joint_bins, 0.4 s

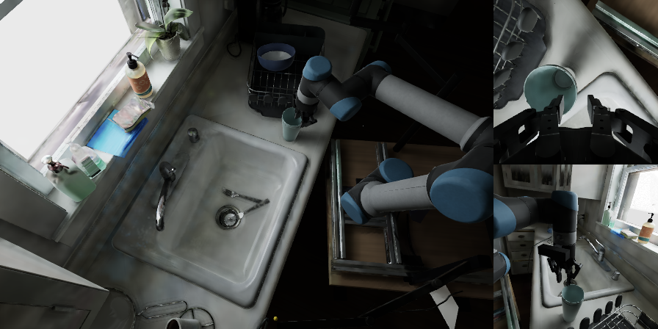R joints -229 -110 124 -109 -92 101, 329 -185 186, 2 -9 -100, -50 86 -9, 32. Camera 475 498 1142, 3 -45 -89, -100 -8 0

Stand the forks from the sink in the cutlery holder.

130 130 124 134 127 130 95
